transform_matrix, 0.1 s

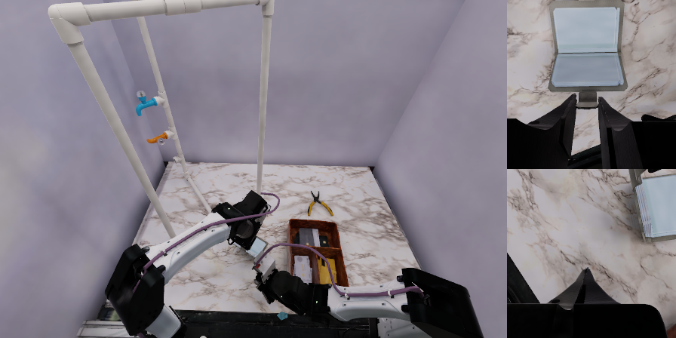R 154 53 68, 53 70 -48, 79 -61 0, 0. L 264 95 119, 35 -20 -92, -52 -85 -1, 20. Camera -85 68 834, 71 0 -71, 2 -100 1
right matrix: 0.296 0.793 0.533 0.154 0.378 -0.610 0.697 0.053 0.877 -0.005 -0.480 0.068; gripper: 0.000
left matrix: 0.778 -0.524 0.347 0.264 -0.485 -0.852 -0.198 0.095 0.399 -0.015 -0.917 0.119; gripper: 0.020

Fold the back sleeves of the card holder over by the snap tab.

right matrix: 0.296 0.792 0.534 0.154 0.378 -0.610 0.696 0.053 0.877 -0.004 -0.480 0.068
left matrix: 0.813 -0.540 0.218 0.278 -0.522 -0.842 -0.136 0.088 0.257 -0.003 -0.967 0.127; gripper: 0.000
